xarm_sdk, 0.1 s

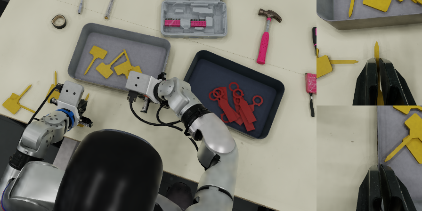R 305 85 37, 5 64 -77, 99 5 11, 3. L 234 218 45, 67 -3 -74, -5 -100 0, 5. Camera 15 -63 925, 29 9 -95, 30 -95 0
right.set_servo_cartesian([305.3, 84.8, 37.1, 172.2, -39.2, 97.6])
right.set_gripper_position(28)
left.set_servo_cartesian([233.6, 217.6, 44.5, 180.0, -42.0, -2.7])
left.set_gripper_position(48)

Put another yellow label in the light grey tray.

right.set_servo_cartesian([305.2, 84.8, 37.1, 172.2, -39.2, 97.6])
right.set_gripper_position(0)
left.set_servo_cartesian([236.6, 218.5, 48.7, 179.9, -42.8, -2.8])
left.set_gripper_position(0)
